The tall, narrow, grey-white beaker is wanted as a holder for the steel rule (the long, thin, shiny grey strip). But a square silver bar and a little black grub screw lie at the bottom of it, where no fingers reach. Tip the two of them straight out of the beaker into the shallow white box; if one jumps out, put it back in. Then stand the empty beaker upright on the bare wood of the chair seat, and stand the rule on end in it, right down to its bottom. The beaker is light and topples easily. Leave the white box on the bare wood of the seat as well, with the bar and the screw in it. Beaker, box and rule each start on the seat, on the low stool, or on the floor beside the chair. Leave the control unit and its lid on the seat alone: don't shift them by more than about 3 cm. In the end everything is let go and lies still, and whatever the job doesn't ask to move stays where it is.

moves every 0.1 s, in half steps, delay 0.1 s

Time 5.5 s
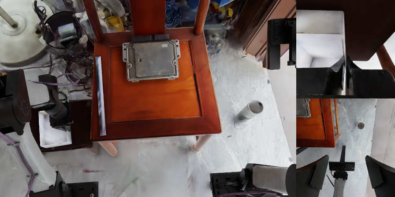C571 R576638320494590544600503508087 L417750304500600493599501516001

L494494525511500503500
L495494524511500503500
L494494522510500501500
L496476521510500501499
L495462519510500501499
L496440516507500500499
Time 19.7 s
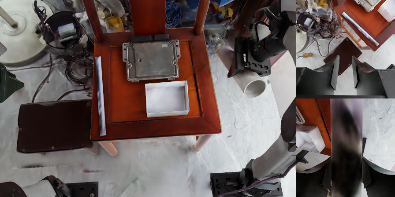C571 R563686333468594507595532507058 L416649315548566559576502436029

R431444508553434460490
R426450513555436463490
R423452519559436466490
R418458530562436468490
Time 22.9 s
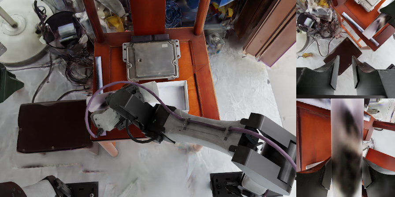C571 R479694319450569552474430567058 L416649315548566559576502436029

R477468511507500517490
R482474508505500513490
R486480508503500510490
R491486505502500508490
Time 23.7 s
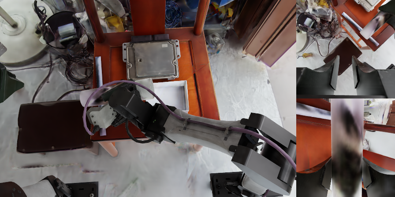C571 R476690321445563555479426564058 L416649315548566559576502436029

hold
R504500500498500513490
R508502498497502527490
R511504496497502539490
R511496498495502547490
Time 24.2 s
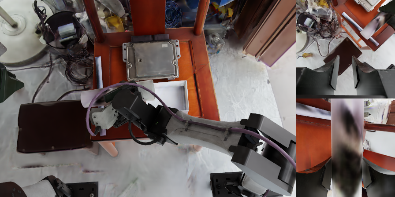C571 R478694319442561555484426565058 L416649315548566559576502436029

R502480503498500552490
R494466506499498554490
R486456504502496547490
R484454500503496540490
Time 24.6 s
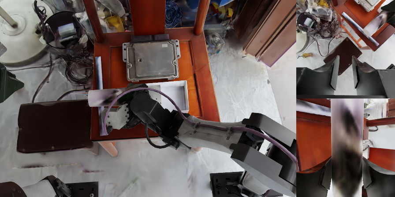C571 R481695320433551555499426567058 L416649315548566559576502436029

R484454500501496534490
R490460499501496530490
R495468499500496528490
R499472498501496525490
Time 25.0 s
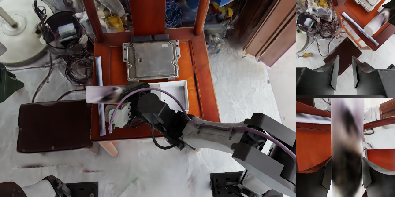C571 R480692320428542555508426567058 L416649315548566559576502436029

R498474497500496523490
R498470497500496523490
R498468497501496525490
R499468498501496525490
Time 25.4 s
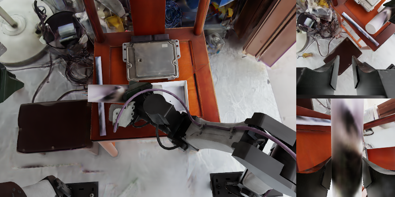C571 R481691320425537555513427567058 L416649315548566559576502436029

R499470498501496525490
R499470498501496525490
R501466497501496525490
R501464497501496525490
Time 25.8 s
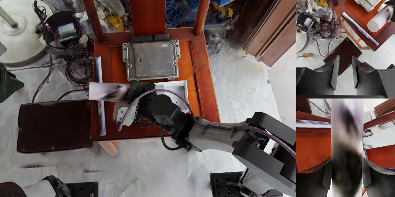C571 R482690320423532555519429568058 L416649315548566559576502436029

R502456496500496532490
R505448497501496537490
R510442497501494541490
R511438496502494543490
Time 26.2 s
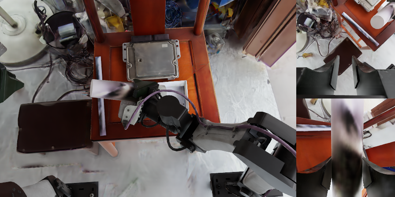C571 R484687321420524555527432568058 L416649315548566559576502436029

R521442497502494547490
R529448494502494550490
R536458495501494548490
R539466496501494546490
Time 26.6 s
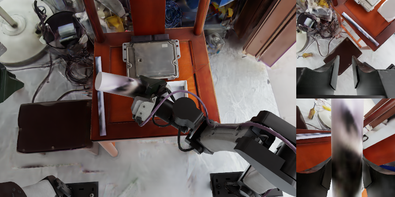C571 R489679322417504556542440567058 L416649315548566559576502436029

R523488491499492531490
R509516488495492512490
R497524488494492501490
R497532488494492497490
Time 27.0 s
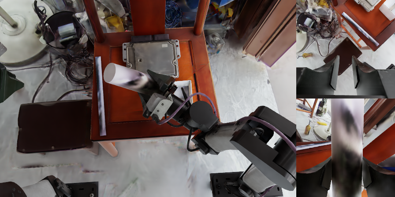C571 R492672322417489555551445566058 L416649315548566559576502436029

R498542489490494492490
R498546489489494490490
R500544493489496490490
R500534496491498493490
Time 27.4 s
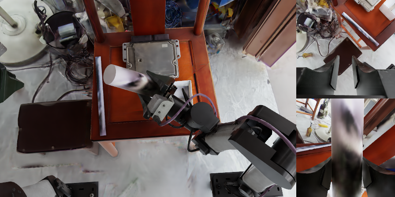C571 R492674321416490553549445568058 L416649315548566559576502436029

R502524499494498494490
R500514500
R501506502
R500506500
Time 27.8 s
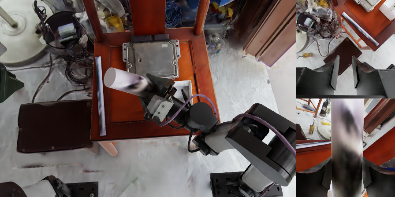C571 R492677321415492553548446569058 L416649315548566559576502436029

R501506502
R501504502
R501504502
R500506500
R500506500
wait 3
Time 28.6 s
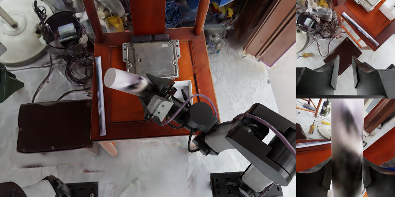C571 R492677321415493553548446569058 L416649315548566559576502436029

hold
hold
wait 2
R500478500502502499490
R500458500502502496490
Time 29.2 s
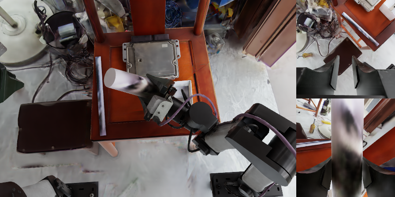C571 R492678321415495553547446570058 L416649315548566559576502436029

R496462500508502479490
R489470504518502464490
R477494509525502444490
R470514508526502429490
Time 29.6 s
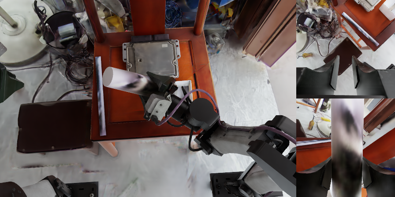C571 R491674321415503553540438567058 L416649315548566559576502436029

R472516507527502419490
R476508510530502417490
R482502508531502415490
R486502508531500415490
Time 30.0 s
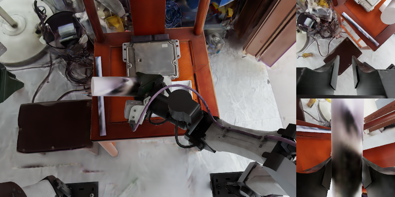C571 R485677321419527552512420560058 L416649315548566559576502436029

R491498505530500413490
R494496506530500413490
R496498505529500411490
R500508504527500408490
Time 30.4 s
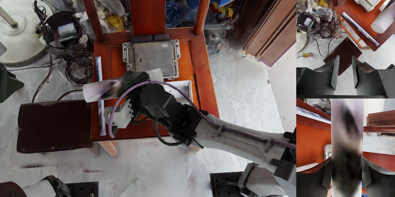C571 R481674321432547556480414548058 L416649315548566559576502436029

R506514503525500404490
R511510503525498404490
R513502502526498406490
R515498503526496406490
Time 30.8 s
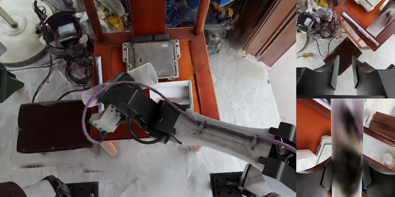C571 R478674322453565560446425538058 L416649315548566559576502436029

R517498502528496405490
R519496501528496405490
R522496499528496402490
R522492499528494402490
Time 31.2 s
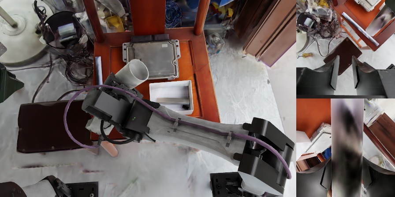C571 R476674322478571567419448528058 L416649315548566559576502436029

R525494499527494403490
R528494500528494405490
R529496502524496414490
R528496500523496424490
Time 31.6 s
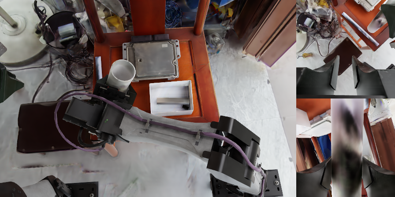C571 R476675322501568573405478522058 L416649315548566559576502436029

R527508498518496443490
R524520498513496460490
R518524499511496471490
R515530498508498474490
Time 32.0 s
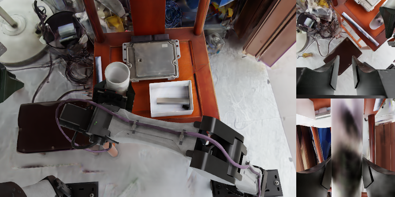C571 R478678322511565576402492521058 L416649315548566559576502436029

R511530498508498479490
R506528499508498482490
R506520499509498483490
R504512500510498485490
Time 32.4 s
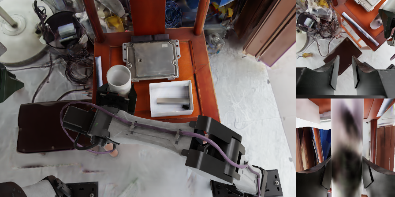C571 R479681322513565575402496521058 L416649315548566559576502436029

R506508499510498485490
R506506499510498485490
R506504499510498485490
R506504499510498485490
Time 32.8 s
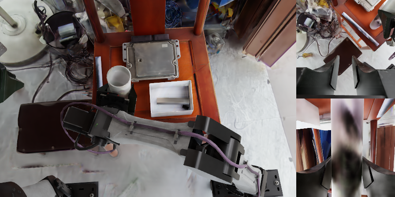C571 R479682322513564576402496521058 L416649315548566559576502436029

R505504497508498486490
R503504498505498488490
R503500498503498494490
hold
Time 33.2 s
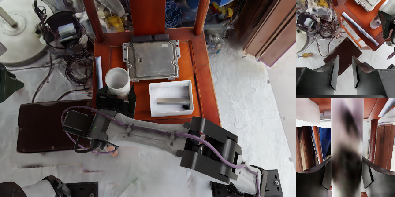C571 R479682322515560579402500519058 L416649315548566559576502436029

R503500501
hold
hold
R502500499497500499530
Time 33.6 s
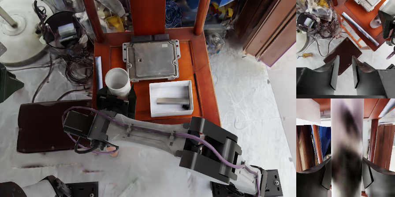C571 R479682322515560579402500519058 L416649315548566559576502436029

R503498501498500501530
R503498501498500501527
hold
R500496500
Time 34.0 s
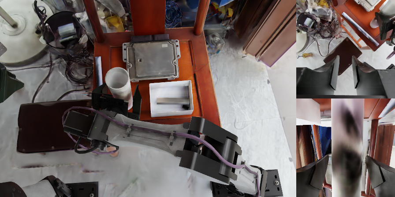C571 R479682322516560579402501519087 L416649315548566559576502436029

R500496500
R499490494
R499484487
R498478480
R495472473
R495464468
R492460467
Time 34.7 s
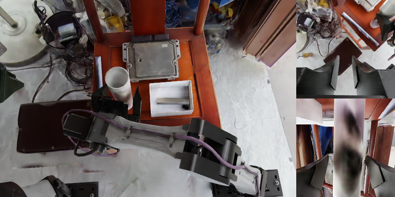C571 R478681319516560579402503518087 L416649315548566559576502436029

R495458468499504505500
R498458469499504505500
R499458466
R501460462
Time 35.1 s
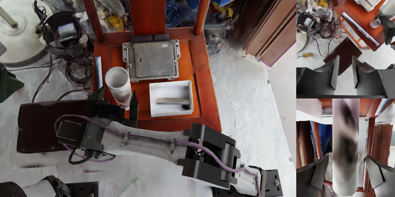C571 R477677315515560579402501518087 L416649315548566559576502436029

R500454453496502500500
R498452445491502501500
R492478440470498501493
R488508435451492499493
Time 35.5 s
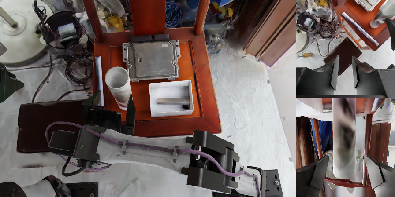C571 R474670308512562577401499516085 L416649315548566559576502436029

R478550432431488497482
R466574427421482495486
R452596431414476495477
R447610441411472494485
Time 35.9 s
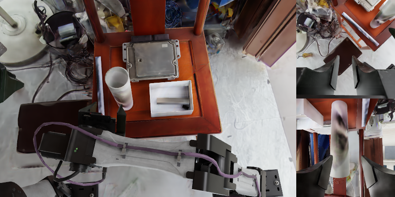C571 R469676299505583555400501508062 L416649315548566559576502436029

R449614456412472496488
R453610472415472497500
R467592480426474500500
R476574479436474501500
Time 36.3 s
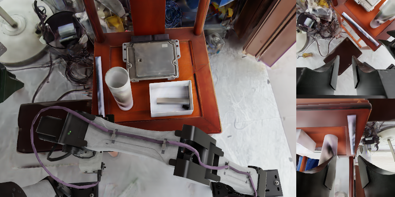C571 R461693299503597523400504496051 L416649315548566559576502436029

R487544473453480502500
R487518470469486502500
R491506473479492503500
R494502478484496500500
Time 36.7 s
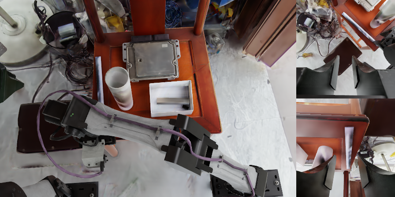C571 R460698299501600509401502489051 L416649315547566559576502436029

R501504481486498499500
R501504481487500498500
R503506485489500497500
R503504489492500498500
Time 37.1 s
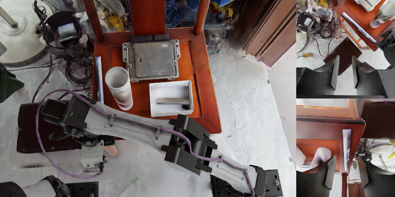C571 R460698297501600504401501488051 L416649315547566559576502436029

R504502495
R503500498
hold
hold
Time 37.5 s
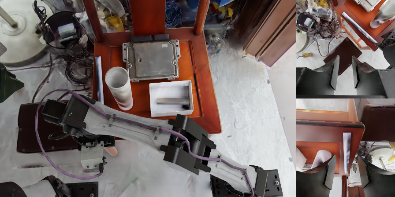C571 R460698295501600502401502488051 L416649315547566559576502436029

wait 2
R497518502
R497538502
R497546502
R495548503
R487540505504500507500
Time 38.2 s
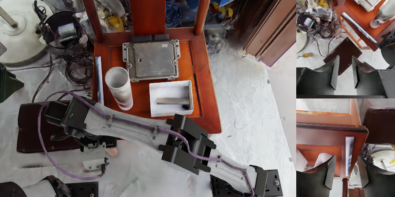C571 R462703295504600501401504488051 L416649315547566559576502436029

R485536506504500507500
R485534506504502507500
R484530509504502507500
R486534508504502507495
